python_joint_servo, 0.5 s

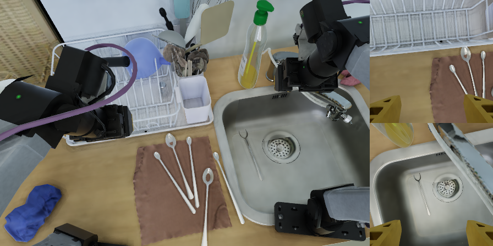R joints 17 75 67 -63 2 13, 281 -264 333, 33 -2 -94, -17 -98 -4, 56. L joints -13 67 67 -67 -5 -23, 230 166 362, 38 -11 -92, -8 -99 8, 55. Camera -74 21 882, 48 -2 -88, -14 -99 -5
right.servo_j([0.303, 1.311, 1.175, -1.098, 0.036, 0.221])
right.gripper.move(0.056)
left.servo_j([-0.232, 1.162, 1.168, -1.175, -0.086, -0.408])
left.gripper.move(0.055)

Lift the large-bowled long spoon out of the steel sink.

right.servo_j([0.412, 1.410, 1.061, -0.938, 0.032, 0.310])
right.gripper.move(0.036)
left.servo_j([-0.400, 1.145, 1.044, -1.081, -0.175, -0.699])
left.gripper.move(0.035)
